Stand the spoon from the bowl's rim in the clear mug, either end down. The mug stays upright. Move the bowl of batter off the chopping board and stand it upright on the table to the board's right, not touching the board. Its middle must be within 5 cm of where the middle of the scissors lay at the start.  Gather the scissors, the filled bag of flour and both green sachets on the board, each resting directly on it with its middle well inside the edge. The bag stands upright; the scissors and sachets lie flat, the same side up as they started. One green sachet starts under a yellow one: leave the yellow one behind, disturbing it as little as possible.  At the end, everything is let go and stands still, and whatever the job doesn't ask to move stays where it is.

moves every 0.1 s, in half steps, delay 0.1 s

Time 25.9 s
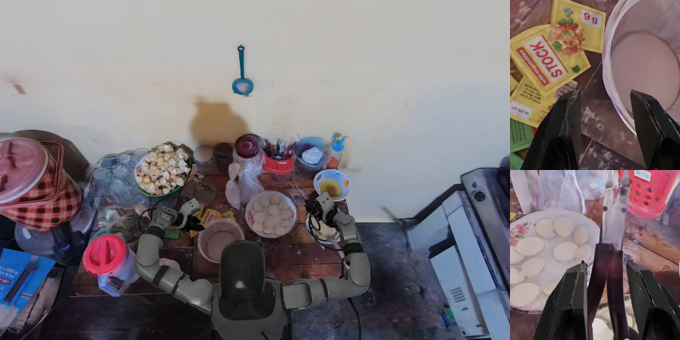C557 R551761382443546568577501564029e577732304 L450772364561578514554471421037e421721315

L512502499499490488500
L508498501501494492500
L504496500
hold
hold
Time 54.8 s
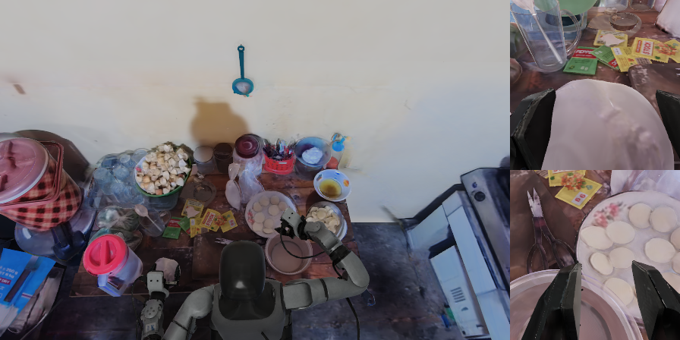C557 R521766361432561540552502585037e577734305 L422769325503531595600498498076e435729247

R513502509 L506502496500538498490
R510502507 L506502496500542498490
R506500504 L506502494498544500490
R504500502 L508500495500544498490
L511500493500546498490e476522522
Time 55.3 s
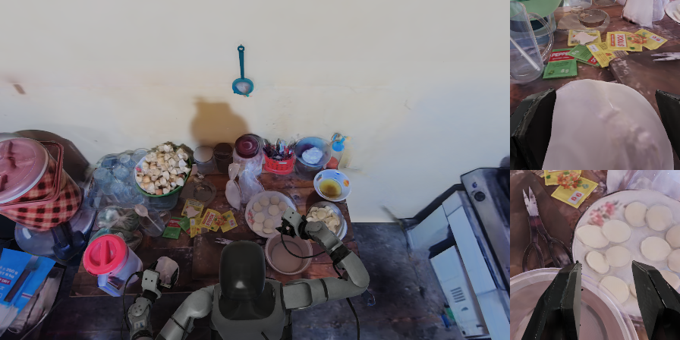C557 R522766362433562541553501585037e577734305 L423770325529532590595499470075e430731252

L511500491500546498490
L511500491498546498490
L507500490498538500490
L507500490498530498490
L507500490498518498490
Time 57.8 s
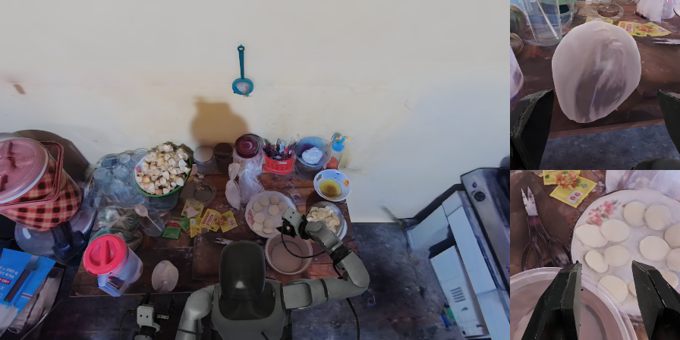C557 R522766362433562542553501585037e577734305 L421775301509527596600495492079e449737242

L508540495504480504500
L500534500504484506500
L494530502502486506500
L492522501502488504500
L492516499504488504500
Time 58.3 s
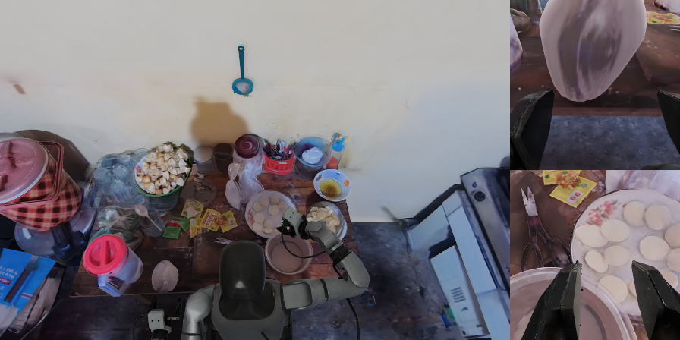C557 R522766362433562542553501585037e577734305 L423784300497526597600496504079e455744242

L492510501504490504500
L492508501504492504500
L492506501504494504500
L492508503504492504500
L492508503504492504500
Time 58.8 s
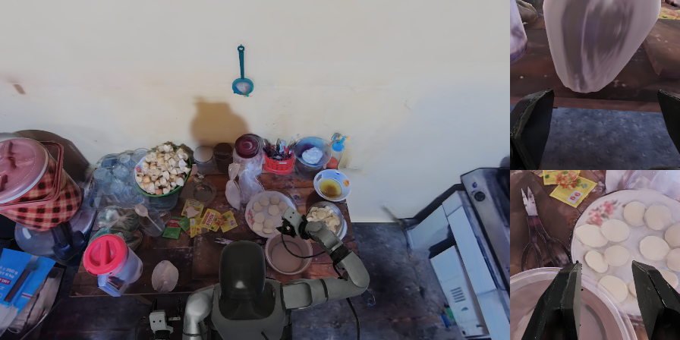C557 R522766362433562542553501585037e577734305 L422788300493525597600495509079e456747243

L492504503504492504500
L492498501504494504500
L494494502502496504500
L496494502
L496494502
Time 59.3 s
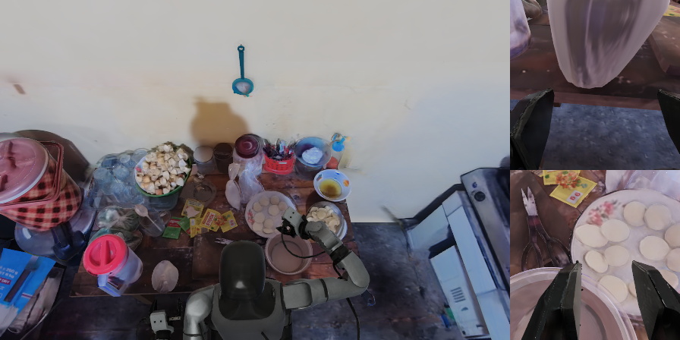C557 R522766362433562542553501585037e577734305 L422790300490525596599496512079e456749244

L496494502
L496494502
L498496502
hold
hold
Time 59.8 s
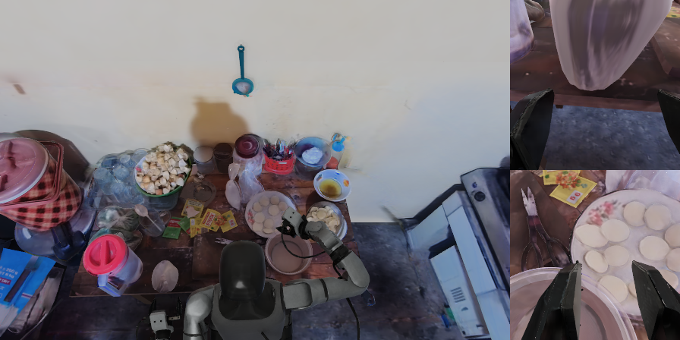C557 R522766362433562542553501585037e577734305 L421789301489524596599497512079e456749244

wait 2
L498500502500500506500
L496502506497500514500
L491504511494500526500
L489508515492500535500
L488508521492502534500
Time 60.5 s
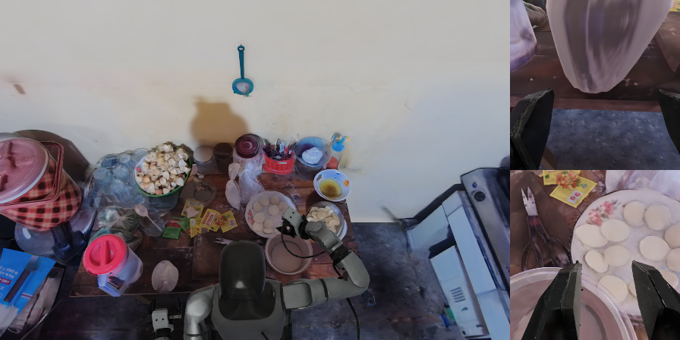C557 R522766362433562542553501585037e577734305 L421789302486525596599507513079e457750244

L488508523492502528500
L488506529495500516500
L490504535497500508500
L494504528
L494502524
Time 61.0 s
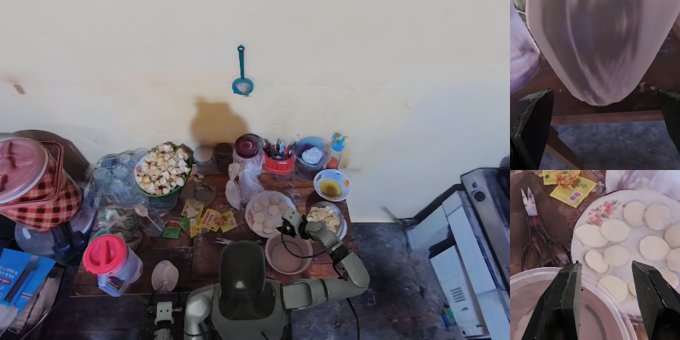C557 R522766362433562542553501585037e577734305 L419791308482527595597522512079e457753245

L494502524
L494500524
L496500522
L497500514
L497500516
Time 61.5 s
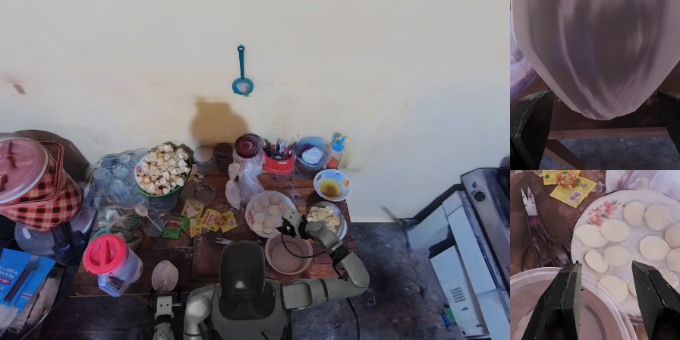C557 R522766362433562542553501585037e577734305 L418791311482527595597523512079e455754246

L497500516
L499500520
L499500518
L499498514
L499498510
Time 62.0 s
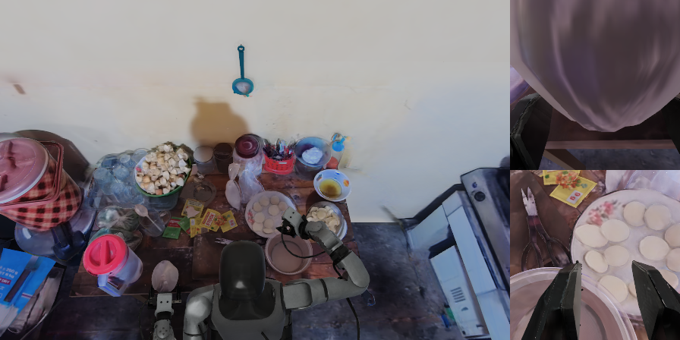C557 R522766362433562542553501585037e577734305 L417792314482527595597523512079e454755247

L501498508502502500480
L502498506502502500480
L500498506502502500484
L500498506502502500484
L500498506502502500484
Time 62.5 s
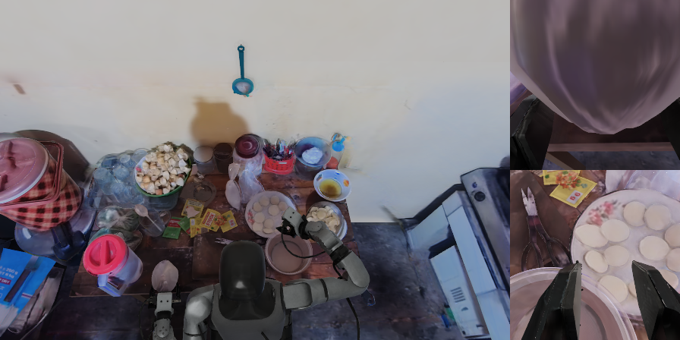C557 R522766362433562542553501585037e577734305 L417792314482527595597523511075e454755247

hold
hold
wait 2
L500486502
L500472502
L510450507500502500490
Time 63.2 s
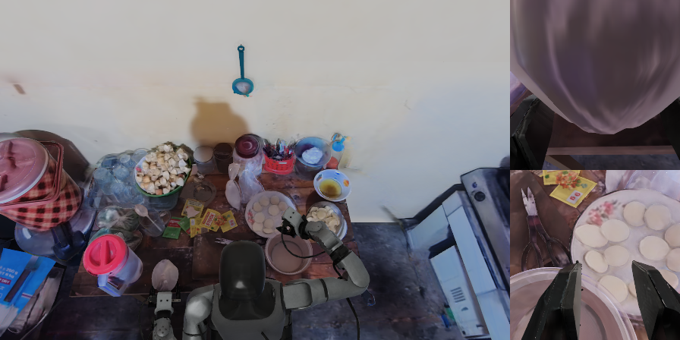C557 R522766362433562542553501585037e577734305 L418792315483528595597522510075e454755247

L519432513504504502490
L546440523508518503490
L566460529508530503490
L563478522506530502490
L571482521504532504490
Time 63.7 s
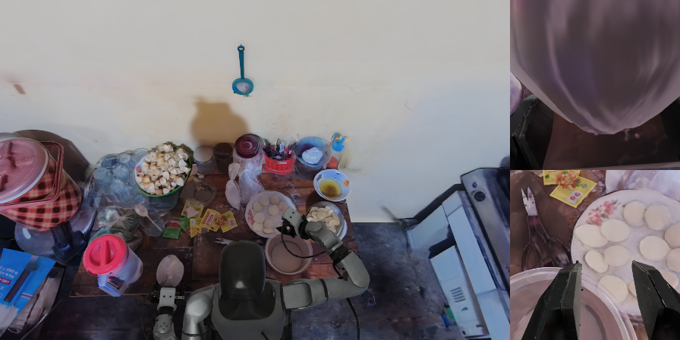C557 R522766362433562542553501585037e577734305 L424784317491529595598521503075e454749244

L577484519504532502490
L577486519504532502490
L577486519506532502490
L583486520506534502490
L579486520506532502490
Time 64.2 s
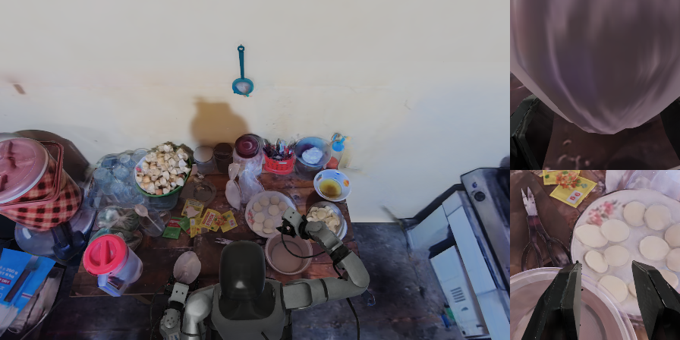C557 R522766362433562542553501585037e577734305 L438783320512529595596522481075e454748244

L581486522506532500490
L583488522506534500490
L579486520506532500490
L581486520506532500490e501520510
L587486520504534498490e499526512
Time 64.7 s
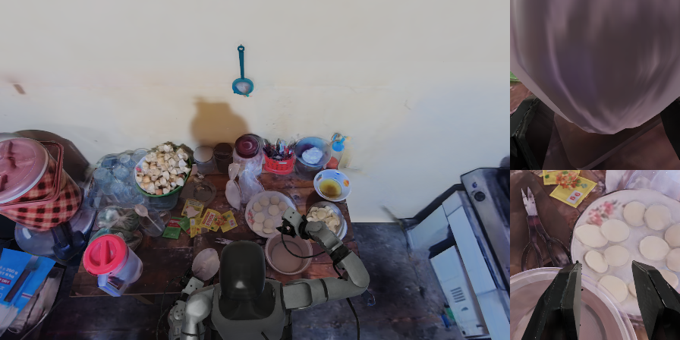C557 R522766362433562542553501585037e577734305 L454782324534529589588523459075e452750245

L579486520504530498490
L581486518504532498490
L585486518506532498490
L583484518506532498490
L573490513504528498490
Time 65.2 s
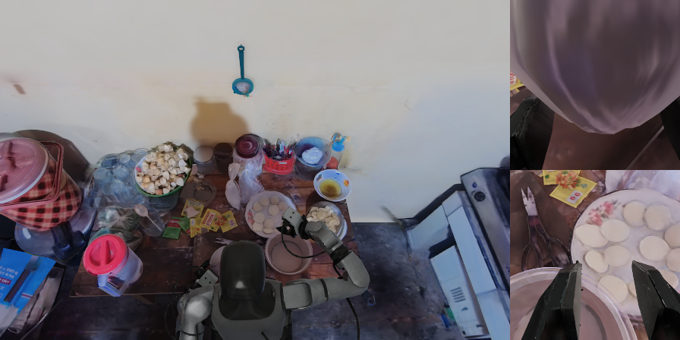C557 R522766362433562542553501585037e577734305 L471782329556529578575524438075e450756249

L563496510504524496490
L555498510504520496490
L540494507506514496490
L524502502504508496490
L516504501504504496490
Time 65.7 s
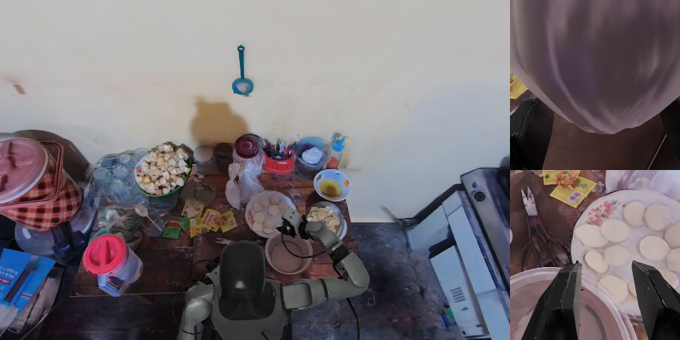C557 R522766362433562542553501585037e577734305 L480784331566530569565524428075e448762253

L514504501506502496490
L514498503508502497490
L516496503508502495490
L516496505508502495490
L514498505506502494490
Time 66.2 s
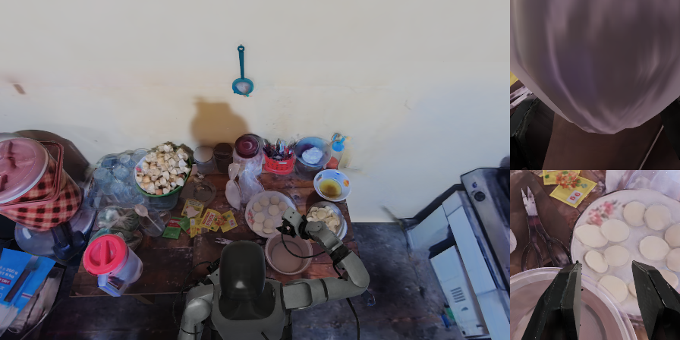C557 R522766362433562542553501585037e577734305 L480788330566530569565524427075e448763254

L512500503506502496490
L510498503
L510498503
L510498503
L510498501
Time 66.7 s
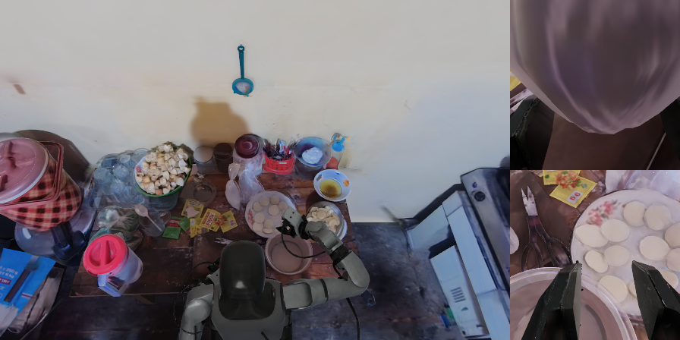C557 R522766362433562542553501585037e577734305 L481788331567527569564525428075e448764255

L510496501
L510496501
L508496501
L506496500
L504496500
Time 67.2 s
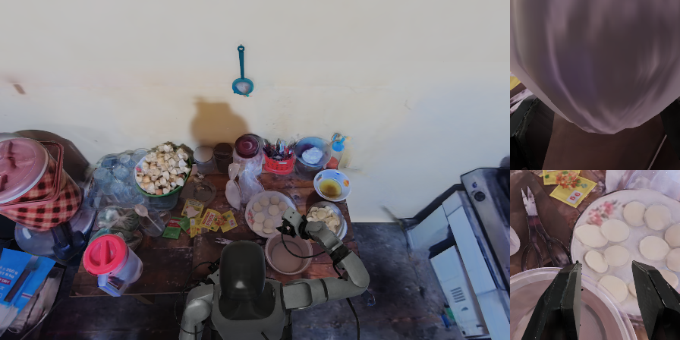C557 R522766362433562542553501585037e577734305 L481788331567527570565525428075e449764255

L504496498
hold
hold
hold
hold
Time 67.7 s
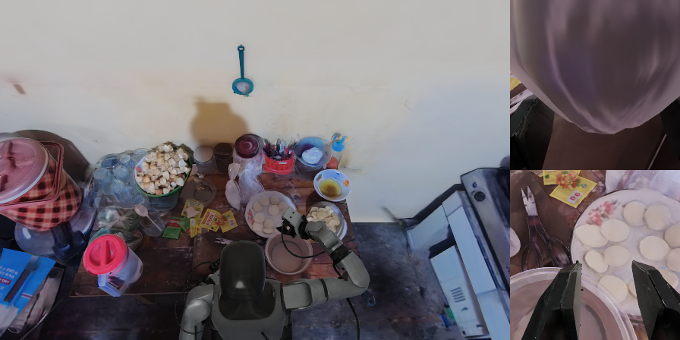C557 R522766362433562542553501585037e577734305 L482788331567527569565525428075e449764255

L500498500500500500514
L500498502500500500505
hold
L498506500
L496506500
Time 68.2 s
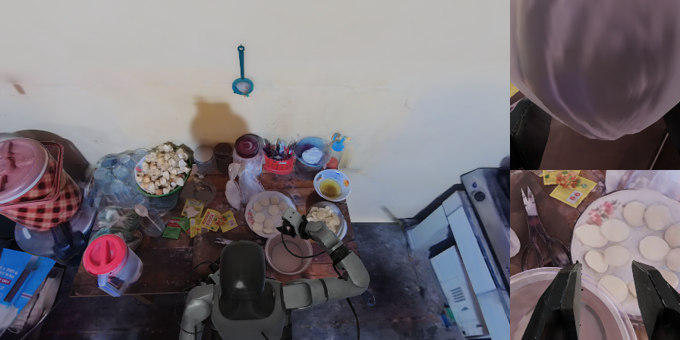C557 R522766362433562542553501585037e577734305 L482787331567526569564526428078e449764255

L498506500
L498504500
hold
hold
hold
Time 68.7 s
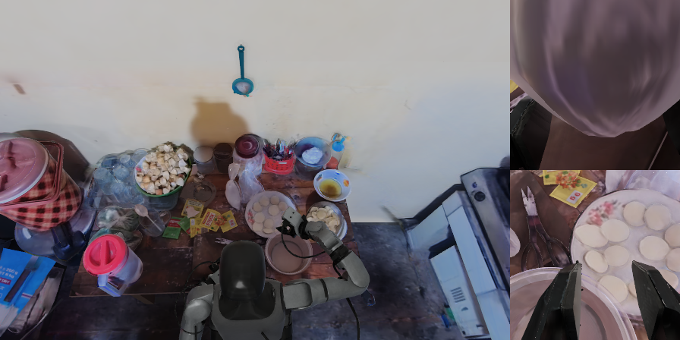C557 R522766362433562542553500585037e577734305 L482788331567527569564525428078e449763255

L491498491
L481494481
L464486465
L453482457
L439480460500496500500
L430482469500492502500
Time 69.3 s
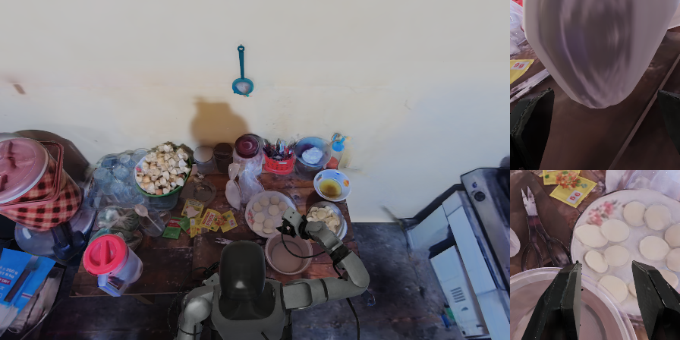C557 R522766362433562542553500585037e577734305 L476786324568528568564523427078e446758251

L422490495494484504500
L415500512488476505500
L418506520484474505500
L418506522481474507500
L416506526481474507500
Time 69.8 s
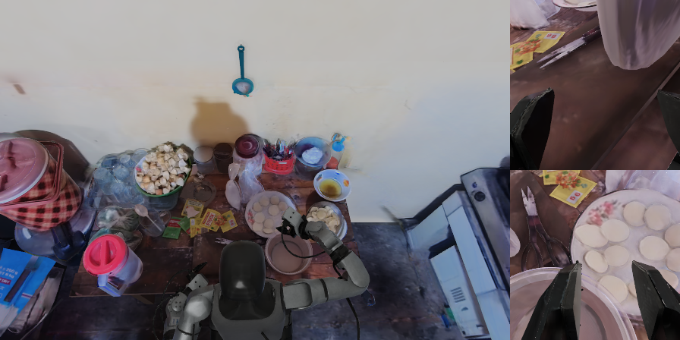C557 R522766362433562542553500585037e577734305 L461786324558534574573519434078e442752249

L418506526481474507500
L418506532483472507500
L415504538483472507500
L419502536485472507500
L421500541486470503500
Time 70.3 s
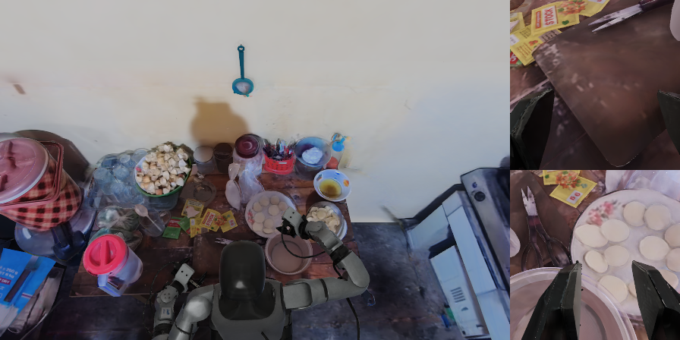C557 R522766362433562542553500585037e577734305 L445787331543546578583512446078e436751253

L421500547488470499500
L418498550490470497500
L416500552490468497500
L418498554490466497500
L420498553490468497500
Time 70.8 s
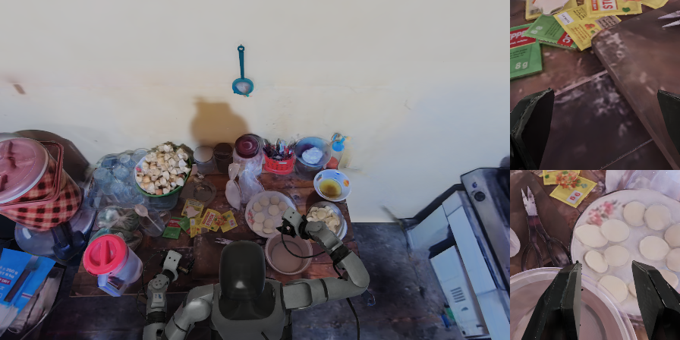C557 R522766362433562542553500585037e577734305 L432788342529552580593505463078e429754260

L440496534492476499500
L446496530494478502500
L448492530496480502500
L447490534496480502500
L452492527496482502500
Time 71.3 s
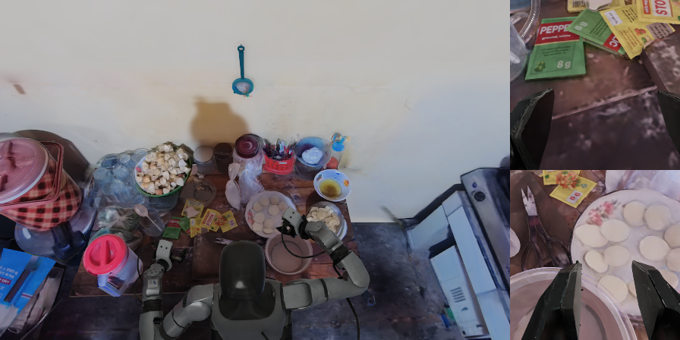C557 R522766362433562542553500585037e577734305 L422789350519556580597500477078e425756269

L458492523498486502500
L463492519500488504500
L469488514502492504500
L473486512502492504500
L473486514502492504500
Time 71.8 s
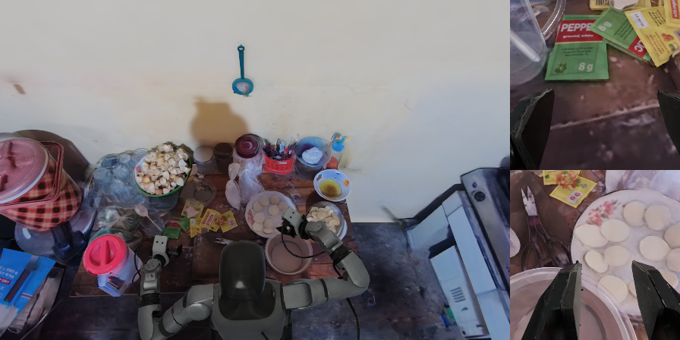C557 R522766362433562542553500585037e577734305 L418790353515559579599497484078e423757273

L471484518502492504500
L471486516502492504500
L471486516502490504500
L473484512504492504500
L477482510504494506500
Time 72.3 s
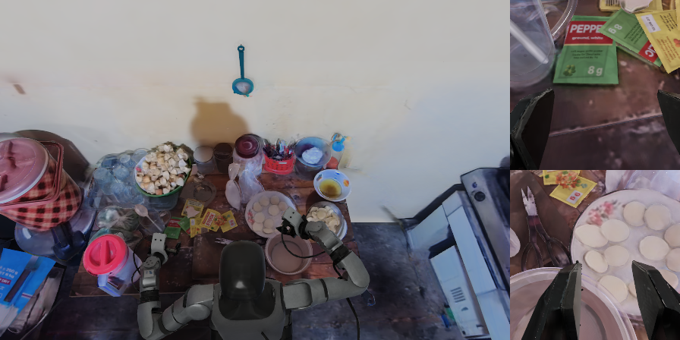C557 R522766362433562542553500585037e577734305 L416790355512560579599496487078e422757276

L479482509504496506500
L481482509506496506500
L481480509506496504500
L481480509506496504500
L483486507504498504500
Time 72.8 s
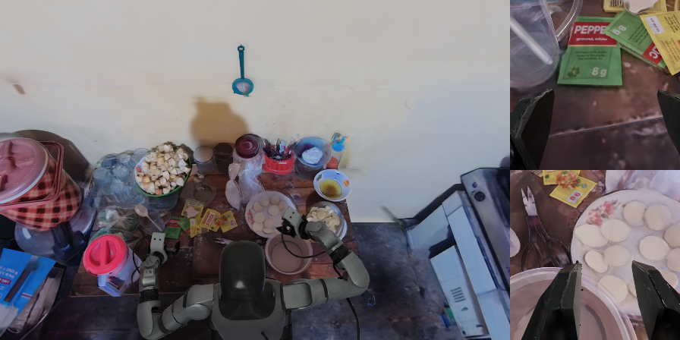C557 R522766362433562542553500585037e577734305 L415790355511561579599496488078e422757276

L490490505
L494494502
L498496502
hold
hold
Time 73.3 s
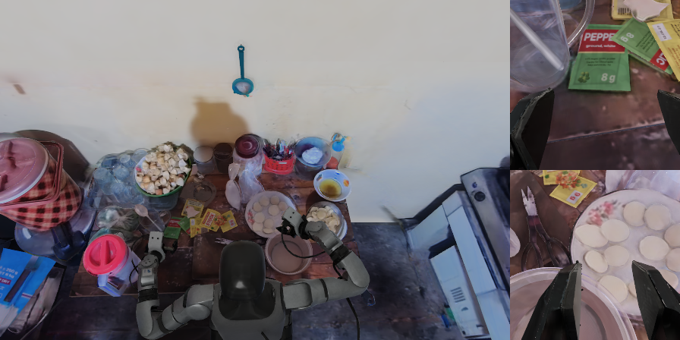C557 R522766362433562542553500585037e577734305 L413788356509559580599498490078e422756277

hold
L501510508
L501520516500502500500
L500532522500504502496
L501538518
L501534516498504500500
L501530510
